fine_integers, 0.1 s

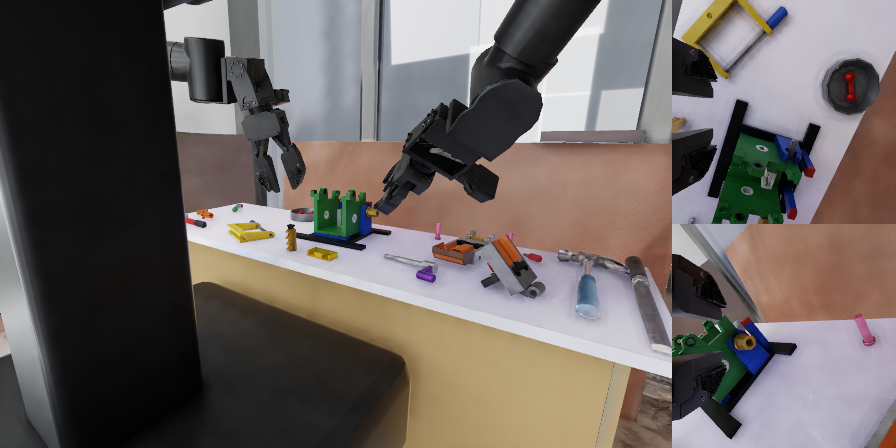R 293 -126 107, 49 70 -51, -69 -3 -72, 33. L 203 74 123, 24 -13 -96, 34 -92 21, 32. Camera -368 -459 231, 80 55 -25, 57 -82 0
29303,-12613,10718,-17432,11814,-189,3266,20281,7438,12313,28985,5469,3239,3204

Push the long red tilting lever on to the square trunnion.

29332,-13203,10360,-17496,11909,-278,3354,19309,10896,11614,28774,7859,2834,3282
